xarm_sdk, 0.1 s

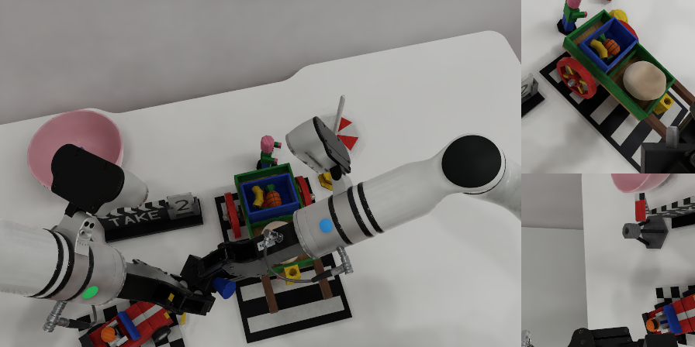R 308 85 181, 2 87 -49, 0 -49 -87, 24. L 296 111 180, 0 -49 -87, -71 -61 35, 50. Camera 111 68 804, 45 -11 -89, -25 -97 0
right.set_servo_cartesian([308.3, 84.9, 181.1, -119.2, -0.3, -0.8])
right.set_gripper_position(335)
left.set_servo_cartesian([295.6, 110.6, 180.4, 158.4, -20.1, -41.3])
left.set_gripper_position(710)

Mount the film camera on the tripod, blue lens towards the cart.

right.set_gripper_position(0)
left.set_servo_cartesian([295.6, 110.6, 180.4, 158.5, -20.0, -41.3])
left.set_gripper_position(850)
